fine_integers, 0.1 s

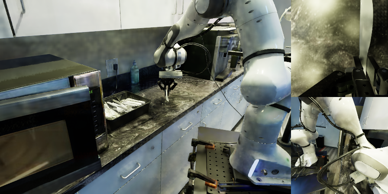R 410 -471 50, 3 -3 -100, 97 24 2, 13. Camera 233 617 509, 26 -88 -40, -96 -28 -1
40955,-47094,4984,19124,24386,-135,1314

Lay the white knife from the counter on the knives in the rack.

40481,-46975,5622,19110,24606,-412,1
